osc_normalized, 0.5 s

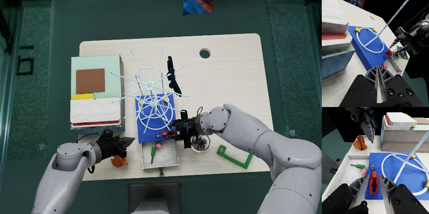R 306 -73 73, -3 74 -67, 100 4 0, 23. L 282 62 83, 31 -75 -59, -51 -65 56, 0. Camera 149 -38 1163, 23 -1 -97, -5 -100 0

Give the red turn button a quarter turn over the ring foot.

[-0.001, 0.037, -0.034, 0.000, 0.000, 0.000, 0.48, 0.000, 0.000, 0.000, 0.000, 0.000, 0.000, 1.00]
